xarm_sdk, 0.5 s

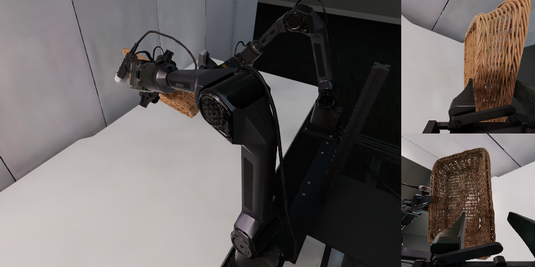R 426 -84 201, 45 87 -19, 33 -36 -88, 88. L 424 72 302, 44 -72 -53, -15 -64 75, 74. Camera -64 626 703, 41 -65 -64, -85 -53 1
right.set_servo_cartesian([426.0, -83.7, 200.8, -102.2, -26.4, -21.6])
right.set_gripper_position(755)
left.set_servo_cartesian([423.7, 71.7, 301.5, 125.1, -22.9, 15.9])
left.set_gripper_position(636)

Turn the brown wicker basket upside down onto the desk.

right.set_servo_cartesian([387.6, -90.2, 179.1, -113.0, -34.5, -16.4])
right.set_gripper_position(768)
left.set_servo_cartesian([427.4, 70.7, 289.2, 142.2, -44.9, 2.1])
left.set_gripper_position(284)
